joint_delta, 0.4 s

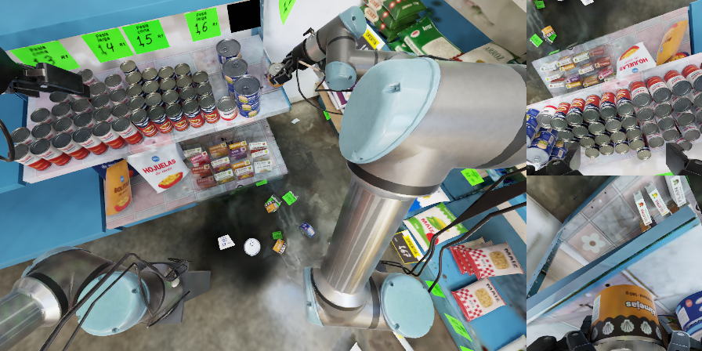R joints 86 -58 91 -137 -51 -68, 719 -49 644, 22 62 -76, -94 35 2, 66. L joints 71 -127 113 -102 -81 -16, 369 366 930, 47 1 -88, -1 100 1, 88. Camera 73 -4 1254, 38 0 -93, 1 -100 1

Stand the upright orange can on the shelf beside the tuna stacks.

R538540470466474534460
